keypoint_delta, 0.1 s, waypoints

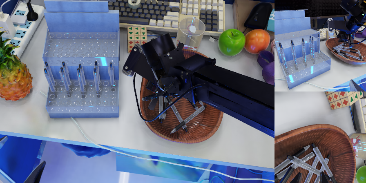R 89 623 463, -1 77 64, 42 -58 70, 21. L -195 539 211, 52 2 85, 85 1 -52, 88. Camera 724, 3 83 55, 100 -4 0

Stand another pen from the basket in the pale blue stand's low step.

R506499506508512481501509494 L500500500
